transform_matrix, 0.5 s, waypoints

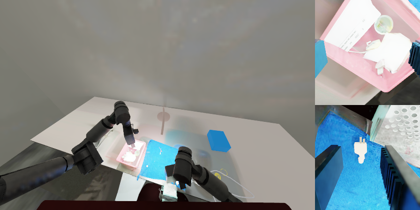R 184 -98 47, -9 -1 -100, -19 98 1, 34. L 374 189 146, 0 1 -100, -92 -40 0, 74. Base. Camera 56 1 701, 78 2 -62, 1 -100 -2
right matrix: -0.978 -0.191 -0.087 0.184 -0.191 0.982 -0.010 -0.098 0.087 0.007 -0.996 0.047; gripper: 0.034
left matrix: 0.397 -0.918 -0.003 0.374 -0.918 -0.397 0.014 0.189 -0.014 -0.003 -1.000 0.146; gripper: 0.074
base: 0.000 0.000 0.000

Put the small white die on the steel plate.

right matrix: -0.976 -0.198 -0.092 0.182 -0.198 0.980 -0.011 -0.098 0.092 0.008 -0.996 0.045; gripper: 0.032
left matrix: 0.398 -0.917 -0.005 0.373 -0.917 -0.398 0.014 0.189 -0.015 -0.001 -1.000 0.146
